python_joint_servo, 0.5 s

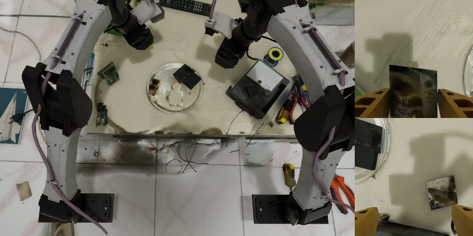R joints 18 128 120 -69 -11 -44, 450 -123 113, 13 26 -96, 90 -44 0, 69. L joints -16 143 137 -69 15 39, 514 126 80, 18 -31 -93, -84 -55 1, 43. Camera 83 16 743, 25 0 -97, 1 -100 0
right.servo_j([0.322, 2.240, 2.086, -1.203, -0.198, -0.763])
right.gripper.move(0.069)
left.servo_j([-0.273, 2.504, 2.398, -1.197, 0.257, 0.685])
left.gripper.move(0.043)

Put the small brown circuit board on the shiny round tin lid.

right.servo_j([0.214, 2.403, 2.276, -1.280, -0.250, -1.031])
right.gripper.move(0.070)
left.servo_j([-0.294, 2.307, 2.149, -1.192, 0.356, 0.976])
left.gripper.move(0.000)
